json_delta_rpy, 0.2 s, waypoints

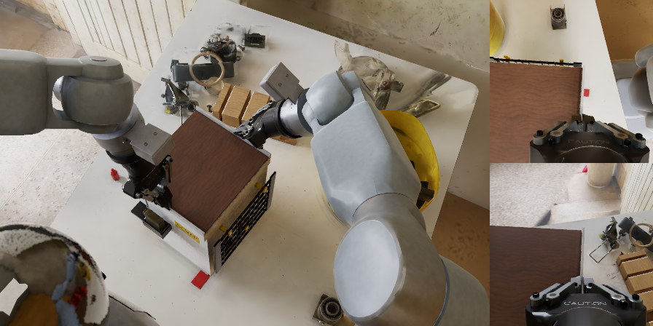R 490 29 278, 4 60 -80, 100 -10 -2, 5. L 293 60 288, -4 -26 -97, -100 10 2, 4. Camera 43 -229 1156, 40 22 -89, 47 -88 0

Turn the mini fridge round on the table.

{"right": {"position": {"x": 9.4, "y": 28.4, "z": 11.1}, "rotation": {"roll": 0.9, "pitch": -1.1, "yaw": 8.2}, "grip": 0.00}, "left": {"position": {"x": 4.3, "y": -7.2, "z": 2.9}, "rotation": {"roll": -0.1, "pitch": -0.8, "yaw": 8.3}, "grip": 0.00}}
